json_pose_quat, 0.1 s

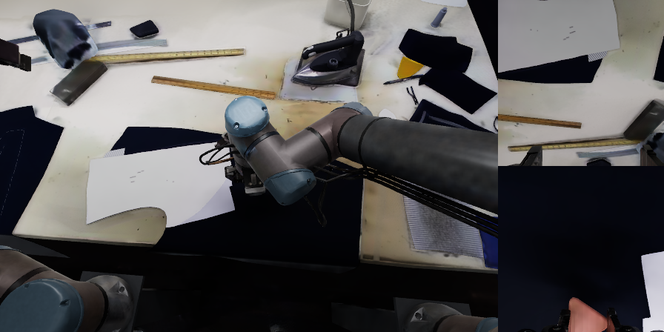R 339 42 48, 1 0 -100, -17 99 0, 35. L 375 442 428, 47 0 -88, 1 100 0, 88. Camera 69 -6 745, 41 8 -91, 8 -100 -6
{"right": {"position": [0.339, 0.042, 0.048], "rotation": [0.003, -0.086, 0.996, -0.001], "gripper": 0.035}, "left": {"position": [0.375, 0.442, 0.428], "rotation": [0.245, 0.005, 0.970, 0.001], "gripper": 0.088}}

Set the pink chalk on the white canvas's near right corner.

{"right": {"position": [0.284, 0.107, 0.041], "rotation": [0.001, -0.086, 0.996, -0.001], "gripper": 0.000}}
